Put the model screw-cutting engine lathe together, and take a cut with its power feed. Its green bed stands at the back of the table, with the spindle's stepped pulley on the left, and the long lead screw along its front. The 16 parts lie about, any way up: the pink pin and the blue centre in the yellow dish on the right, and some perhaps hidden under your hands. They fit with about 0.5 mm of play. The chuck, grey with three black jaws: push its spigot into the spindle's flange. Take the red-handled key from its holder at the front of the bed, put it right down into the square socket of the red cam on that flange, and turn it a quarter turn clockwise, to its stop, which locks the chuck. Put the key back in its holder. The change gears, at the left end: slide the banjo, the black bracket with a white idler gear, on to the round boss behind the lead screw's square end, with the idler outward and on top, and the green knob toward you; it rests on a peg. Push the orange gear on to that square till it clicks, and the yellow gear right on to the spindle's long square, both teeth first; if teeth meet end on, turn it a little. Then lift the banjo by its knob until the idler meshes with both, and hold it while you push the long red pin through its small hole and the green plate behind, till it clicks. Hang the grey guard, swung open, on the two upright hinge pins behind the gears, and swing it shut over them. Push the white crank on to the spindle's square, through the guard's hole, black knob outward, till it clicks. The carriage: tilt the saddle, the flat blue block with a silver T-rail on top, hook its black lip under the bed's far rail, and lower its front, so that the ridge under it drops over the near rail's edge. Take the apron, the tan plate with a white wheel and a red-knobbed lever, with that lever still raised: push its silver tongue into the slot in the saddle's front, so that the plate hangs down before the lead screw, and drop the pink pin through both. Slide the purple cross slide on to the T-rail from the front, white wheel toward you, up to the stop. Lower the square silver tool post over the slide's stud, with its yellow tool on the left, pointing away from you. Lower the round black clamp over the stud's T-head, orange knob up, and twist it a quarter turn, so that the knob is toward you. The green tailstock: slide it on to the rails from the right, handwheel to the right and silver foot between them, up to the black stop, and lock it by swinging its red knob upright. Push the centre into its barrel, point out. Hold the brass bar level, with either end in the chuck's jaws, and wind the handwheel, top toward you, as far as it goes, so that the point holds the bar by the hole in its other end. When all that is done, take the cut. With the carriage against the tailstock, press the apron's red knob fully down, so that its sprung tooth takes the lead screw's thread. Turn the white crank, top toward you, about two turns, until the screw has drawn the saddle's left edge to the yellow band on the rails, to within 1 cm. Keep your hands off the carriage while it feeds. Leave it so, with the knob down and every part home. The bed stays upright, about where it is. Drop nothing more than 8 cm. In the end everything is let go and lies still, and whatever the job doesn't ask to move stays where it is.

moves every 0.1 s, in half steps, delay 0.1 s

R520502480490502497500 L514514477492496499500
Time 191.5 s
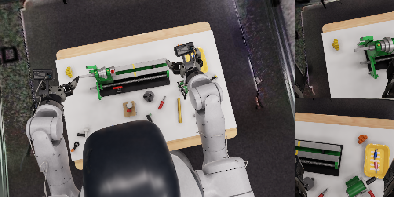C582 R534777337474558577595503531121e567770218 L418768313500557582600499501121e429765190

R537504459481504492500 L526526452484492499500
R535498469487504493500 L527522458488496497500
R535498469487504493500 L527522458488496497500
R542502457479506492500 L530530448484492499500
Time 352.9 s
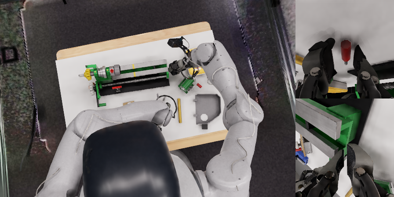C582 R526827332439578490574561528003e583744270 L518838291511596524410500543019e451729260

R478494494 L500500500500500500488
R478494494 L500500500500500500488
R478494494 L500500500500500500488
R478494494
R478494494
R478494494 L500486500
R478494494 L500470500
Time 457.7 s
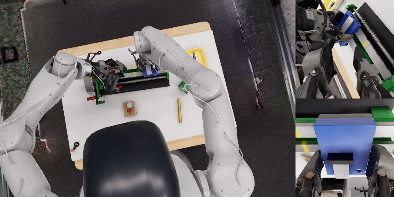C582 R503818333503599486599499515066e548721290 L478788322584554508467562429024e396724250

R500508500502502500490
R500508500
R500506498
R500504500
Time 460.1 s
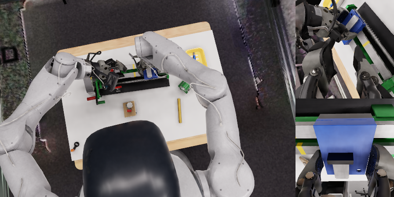C582 R504820331503599488599499515066e553722290 L478788322584554508467562429024e396724250

hold
R500502500504500500490
R502506500508500503490
R502506498512500503490
R504506496512500503490
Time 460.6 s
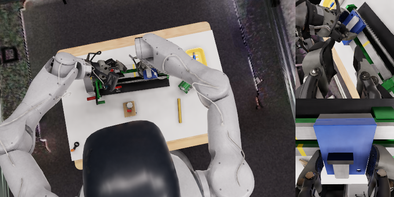C582 R503821331502600493599499514066e555722290 L478788322584554508467562429024e396724250

R504508496512500503490
R504508500514500501490
R500500500500500500490
R500500500500500500490
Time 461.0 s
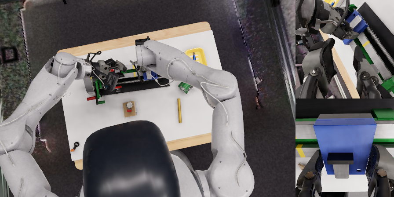C582 R503822330500600500599500514066e560723289 L478788322584554508467562429024e396724250

hold
hold
hold
hold
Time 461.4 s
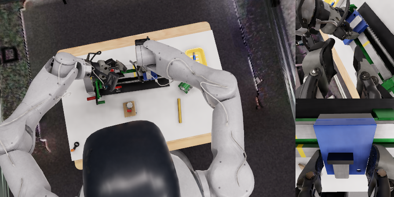C582 R503822330501600501599499514066e560723289 L478788322584554508467562429024e396724250

R502500500500500500514
R502500500500500500507
R502500500500500500505
R500500502
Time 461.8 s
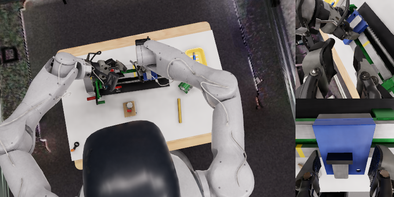C582 R503822330501600501599499514074e560723289 L478788322584554508467562429024e396724250

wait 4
R498476498
R498452498
R498440502501500510500
R498442500501502518500
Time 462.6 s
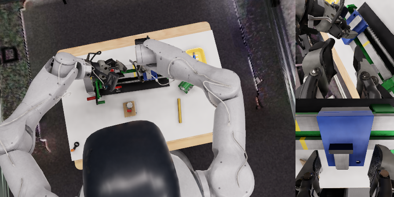C582 R503817329500600500599500515073e563721290 L478788322584554508467562429024e396724250

R499452492498506528500
R495458486497508536500
R498468480497512536500
R496476474495516534500
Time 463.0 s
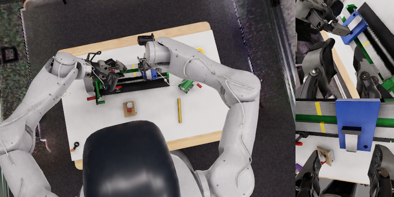C582 R501807327479598500597521511073e576720287 L478788322584554508467562429024e396724250

R494480469493518534500
R494484469493520534500
R495490467494524530500
R495494463492526527500
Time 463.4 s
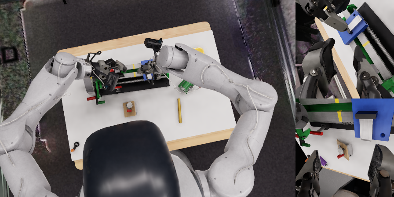C582 R498803322456590501590544497073e589725279 L478788322584554508467562429024e396724250

R493496461492526525500
R493500461490528523500
R491502459488530519500
R491506459489530517500
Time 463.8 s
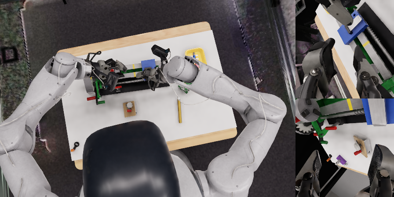C582 R495801315441580507578559477073e598731270 L478788322584554508467562429024e396724250

R491506459487530515500
R491508459485532513500
R489508459483532509500
R489510457481532507500
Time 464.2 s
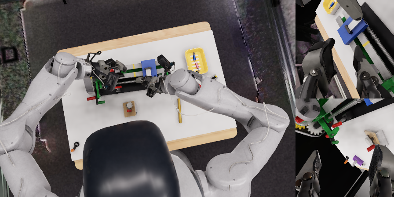C582 R493802309436575515563563455073e601736262 L478788322584554508467562429024e396724250

R489510461482532505500
R487510461482530505500
R483512461480528502500
R485514463478528498500
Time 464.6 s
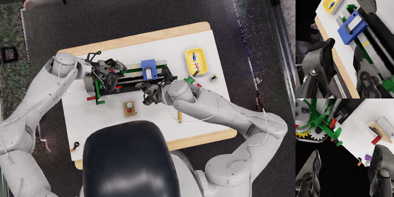C582 R491805302438576520548557433073e601742256 L478788322584554508467562429024e396724250

R485514467476528496500
R484516469476528496500
R484520471476526494500
R484522471475524492500
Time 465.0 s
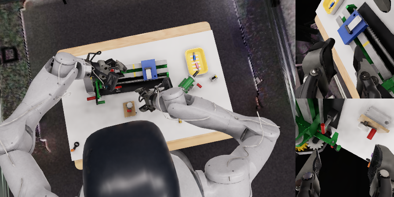C582 R490809296446582519534542416073e597748253 L478788322584554508467562429024e396724250

R486524475473522488500
R488526479473522488500
R487528483473520488500
R489532485473518486500
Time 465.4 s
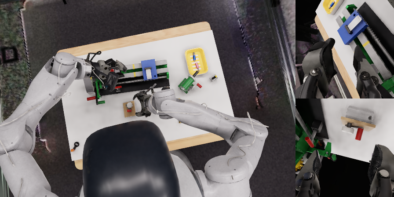C582 R488815291457590510522521405073e589754253 L478788322584554508467562429024e396724250

R491532491475514486500
R490526495479512488500
R492522497483510491500
R490516499492504495500
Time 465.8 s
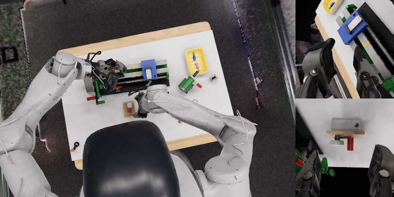C582 R487822288467594498513502401073e581757255 L478788322584554508467562429024e396724250

R492514503
R494514500
R494514500
R494514500
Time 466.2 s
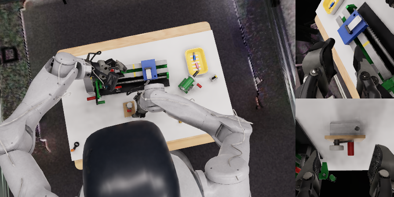C582 R486825289468595497511501401073e578758256 L478788322584554508467562429024e396724250

R494514498
R496508498
R498504498
hold
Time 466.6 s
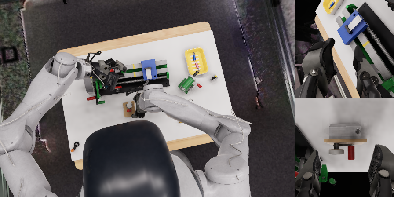C582 R485827289468595497511501401073e577758256 L478788322584554508467562429024e396724250

hold
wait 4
R496504500498498500513
R492508499498498500513
R490510501498498500509
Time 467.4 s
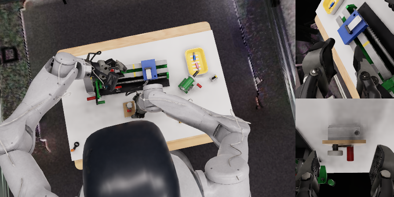C582 R485828288468595496512500401081e577758256 L478788322584554508467562429024e396724250

R490510501
R494506502
R494506502
R494510502
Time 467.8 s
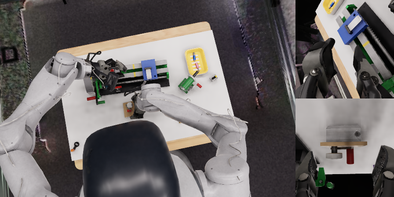C582 R483830288468595495513499401086e575759256 L478788322584554508467562429024e396724250

R494512502500498500500
R494510502
R494510502
R494512502
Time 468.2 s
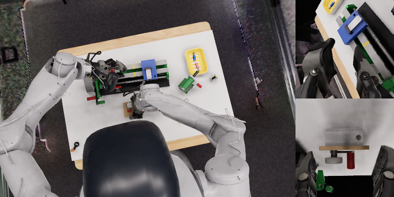C582 R482833288468595494514499401086e573759256 L478788322584554508467562429024e396724250

R494512500
R496508500
R496508502
R496512502
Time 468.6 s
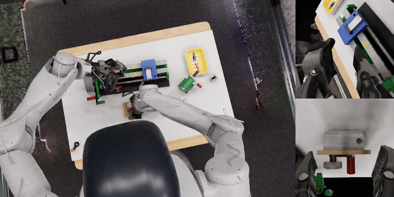C582 R481835288468595494514499401086e572759256 L478788322584554508467562429024e396724250

R496510500
R498508500
R498504502
hold
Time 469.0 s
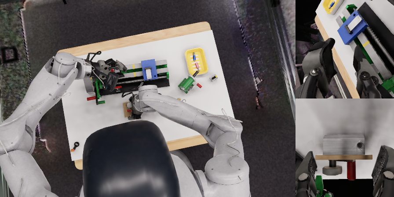C582 R481837288468595494514499401086e571760256 L478788322584554508467562429024e396724250

hold
hold
R500498502500500500460
R500500500500500500460
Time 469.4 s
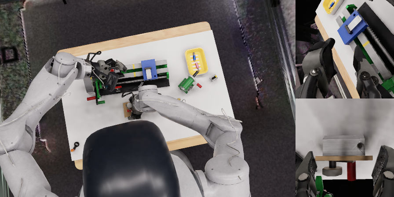C582 R481837288468595494514499401081e571760256 L478788322584554508467562429024e396724250

R500500500500500500460
R500500500500500500460
R500500500500500500460
hold
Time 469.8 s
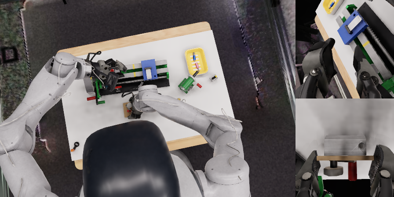C582 R481837288468595494514499401076e571760257 L478788322584554508467562429024e396724250

hold
R500484500
R500470500
R500460504
R502460506
R502474506
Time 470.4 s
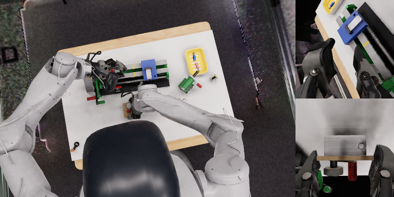C582 R481832287469595494515498401076e572759257 L478788322584554508467562429024e396724250

R500490506
R502498504
R502498504
R502498504
R502498504
R502498502
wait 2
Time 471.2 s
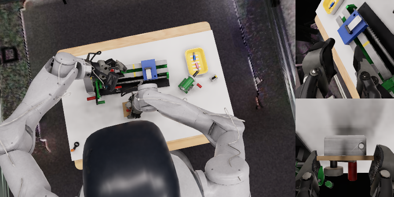C582 R481830288468595494514499401076e573759258 L478788322584554508467562429024e396724250

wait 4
R504470504506488495490
R509442507515476487490
R507432515521472488490
R507440513521472488490
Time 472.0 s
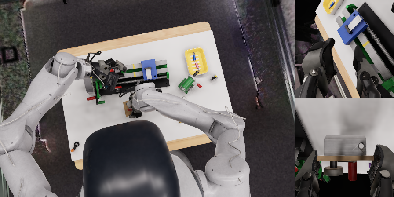C582 R482822289475597498525504403076e573757261 L478788322584554508467562429024e396724250

R513450515521472486490
R513454515521470488490e506458549
R515462517519472487490e508452553
R522468524521472484490
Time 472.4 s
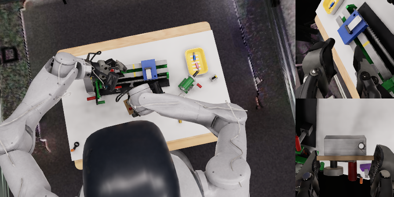C582 R485813291483598507544514411076e573751267 L478788322584554508467562429024e396724250

R522474522521472484490
R519480518521472486490e505458537
R520486520521472486490e507450539
R526486526521470484490
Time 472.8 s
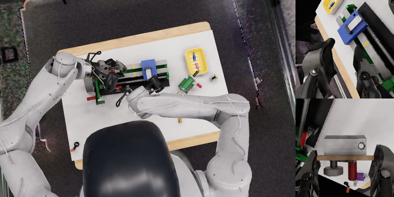C582 R489808294491598519563520425076e574744274 L478788322584554508467562429024e396724250

R526490524519472485490
R524494522519474485490
R524496520519472485490e506456529
R522498520521472486490e503448532
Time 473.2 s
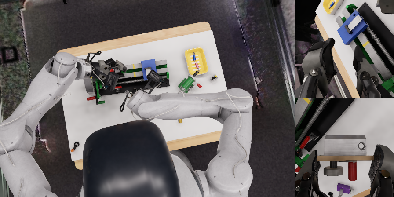C582 R494807298496595531578522442076e576739278 L478788322584554508467562429024e396724250

R526496528523472484490
R524502522519472484490
R525508518519472484490
R525512516519472484490e498464520
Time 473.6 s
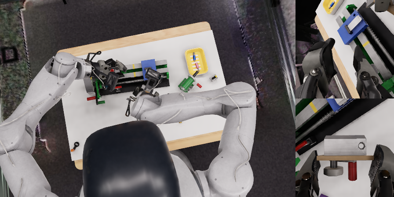C582 R499807303498589545591520463076e577732282 L478788322584554508467562429024e396724250

R523518514517474485490e494458524
R520516522521472484490
R519526518521472484490
R519536512519472484490e481480515
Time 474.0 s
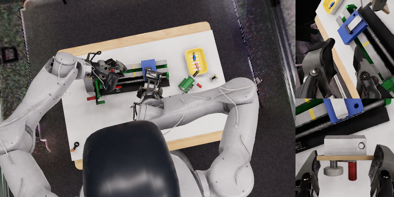C582 R503810307497582557598514484076e577727284 L478788322584554508467562429024e396724250

R517544511517472483490e468478520
R513544515519470484490
R511546511517476485490
R510544505513482487490
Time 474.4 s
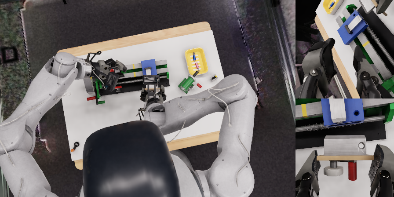C582 R506818310493574567600505505076e572724287 L478788322584554508467562429024e396724250

R506536502511484491490e455494512
R504530500509488493490e453486514
R499510514506492495490
R495502518
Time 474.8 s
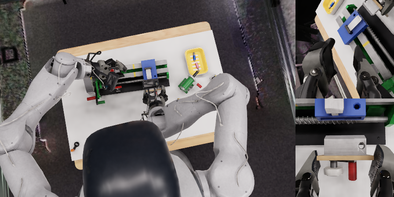C582 R508825310491570570599499514076e566724288 L478788322584554508467562429024e396724250

R496498522
R497498518e475478510
R497498518e471476512
R494496522
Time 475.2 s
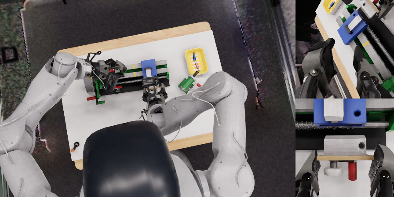C582 R507826313491570570599499514076e563722289 L478788322584554508467562429024e396724250

R497498514
R500498506
hold
hold
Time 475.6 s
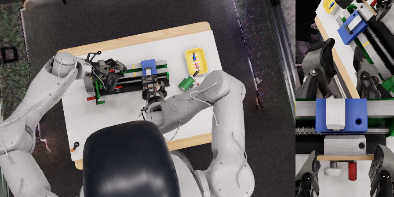C582 R507825315491570571599498514076e561720290 L478788322584554508467562429024e396724250

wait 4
R496500502
R494500502498500502490
R494500502
R494498505498502504490
R493498507e484486505
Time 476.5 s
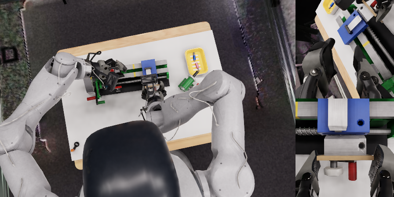C582 R506825315490571570599499514076e560720290 L478788322584554508467562429024e396724250

R497498510e479484506
R497498510
R499500508
R499500510
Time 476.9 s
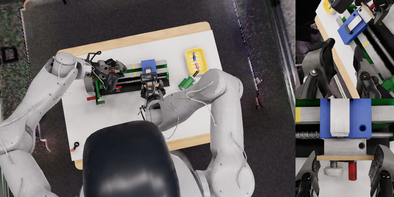C582 R505825316490571570599500514076e558718291 L478788322584554508467562429024e396724250

R499500512
R500500500
R500500500
hold
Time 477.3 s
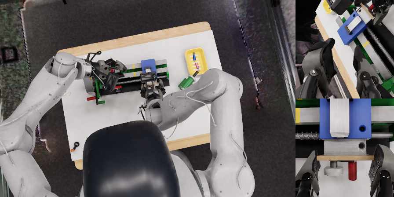C582 R505825317490571570599500514076e558717291 L478788322584554508467562429024e396724250

hold
R500502502
R502502504
R499502508
R499502510
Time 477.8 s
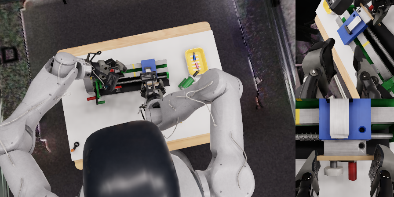C582 R505825317490571570599500514076e558717291 L478788322584554508467562429024e396724250

R500500500
R500500500
hold
hold
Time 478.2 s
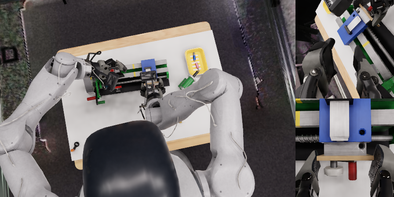C582 R505825318490571570599500514076e558717291 L478788322584554508467562429024e396724250

R500502502
R502502506
R499500512
R500500500
R500500500
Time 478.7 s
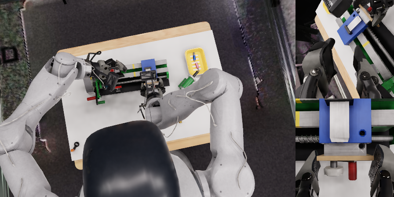C582 R505825318490571570599500514076e558717291 L478788322584554508467562429024e396724250

hold
hold
hold
R500502502
R502502506
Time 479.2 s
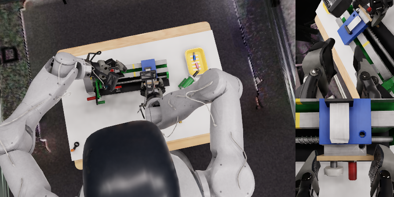C582 R505825319490571570599500514076e558717291 L478788322584554508467562429024e396724250

R499500510
R500500500
hold
hold
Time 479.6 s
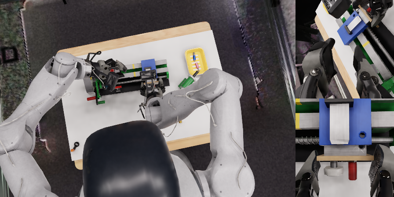C582 R505825319490571570599500514076e557717291 L478788322584554508467562429024e396724250

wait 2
R502500500
hold
R502502502
hold
R500502502
R500500502e488492503
R500500504e488490503
R500500500
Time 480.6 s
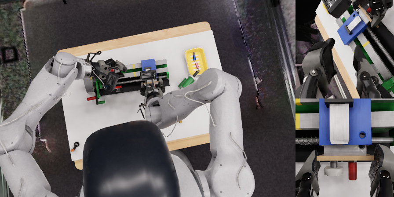C582 R505825319490571570599500514076e557717291 L478788322584554508467562429024e396724250

hold
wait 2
R500500504496500502490
R500500506490500501490
R500500500500500500490
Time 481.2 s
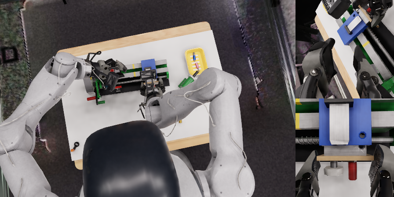C582 R505825319490572568599501514076e556716292 L478788322584554508467562429024e396724250

R500500500500500500490
R500504496
hold
R500498502
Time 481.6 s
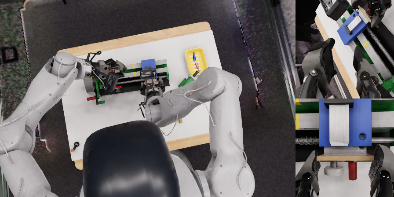C582 R505825319490573568599501514076e556714292 L478788322584554508467562429024e396724250

R500496502498500502490
R499498508
R499498512
R499498514
